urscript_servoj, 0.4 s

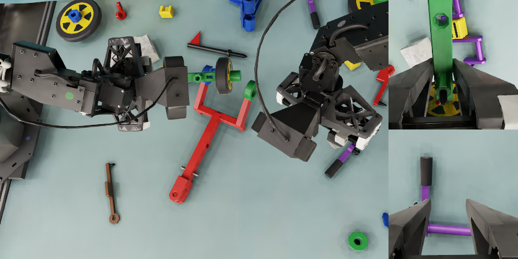R joints -7 -11 48 16 54 -72, -14 -225 73, -21 1 -98, 57 81 -11, 32. L joints -6 11 15 34 71 -20, 76 81 127, 56 1 -83, -83 0 -56, 16. Camera -244 -205 707, 34 29 -89, 10 -96 -27
servoj([-0.1148, -0.1889, 0.8384, 0.2780, 0.9505, -1.2539]) # right
rq_move(133) # right
servoj([-0.0983, 0.1998, 0.2589, 0.5990, 1.2308, -0.3508]) # left
rq_move(196) # left

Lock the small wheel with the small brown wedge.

servoj([0.0137, -0.1112, 0.8018, -0.0606, 1.0018, -1.1094]) # right
rq_move(138) # right
rq_move(255) # left
